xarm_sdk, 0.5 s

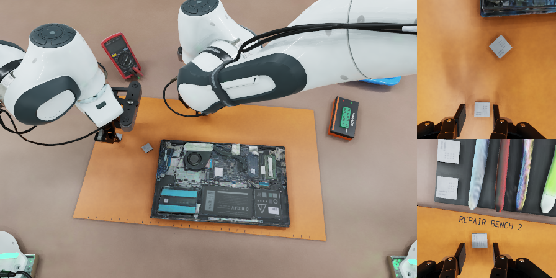R 413 26 32, 0 -1 -100, 10 -100 1, 41. L 334 274 31, -2 1 -100, -100 8 2, 40. Camera -8 8 709, 43 1 -90, 2 -100 0
right.set_servo_cartesian([413.4, 26.2, 32.2, 179.6, 0.1, 5.5])
right.set_gripper_position(392)
left.set_servo_cartesian([334.1, 273.6, 30.7, 179.1, 0.3, -94.6])
left.set_gripper_position(385)

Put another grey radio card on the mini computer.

right.set_servo_cartesian([420.8, 27.4, 17.3, 180.0, 0.0, 4.7])
right.set_gripper_position(387)
left.set_servo_cartesian([329.8, 278.1, 17.7, 179.7, -0.2, -96.0])
left.set_gripper_position(389)
